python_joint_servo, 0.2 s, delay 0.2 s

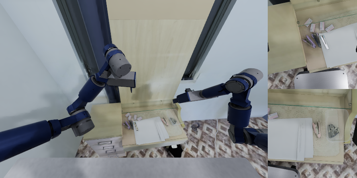R joints -54 63 86 -131 41 124 21, 512 -310 452, 54 10 -84, 17 -98 0, 86. L joints -142 -119 138 -88 -7 124 -53, 546 59 514, 41 -5 -91, -11 -99 0, 86. Torso joints 646. Base. Camera 117 0 897, 75 0 -66, 0 -100 0
right.servo_j([-0.947, 1.099, 1.495, -2.287, 0.712, 2.170, 0.366])
right.gripper.move(0.086)
left.servo_j([-2.485, -2.071, 2.417, -1.534, -0.117, 2.172, -0.921])
left.gripper.move(0.086)
torso.move(0.646)
base.move(0.000, 0.000, 0.000)

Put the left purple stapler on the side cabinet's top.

base.move(0.020, 0.000, 0.001)
